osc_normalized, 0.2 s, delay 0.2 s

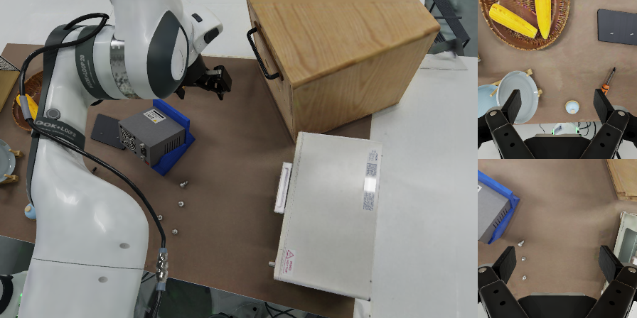R 585 -308 350, 8 4 -100, 8 -100 -3, 88. L 560 380 351, 2 2 -100, -8 -100 -3, 88. Camera 254 -572 924, 31 24 -92, 20 -96 -18

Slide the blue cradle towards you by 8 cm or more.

[0.044, 0.086, -0.087, -0.005, -0.008, -0.056, -1.00, 0.000, 0.000, 0.000, 0.000, 0.000, 0.000, -1.00]
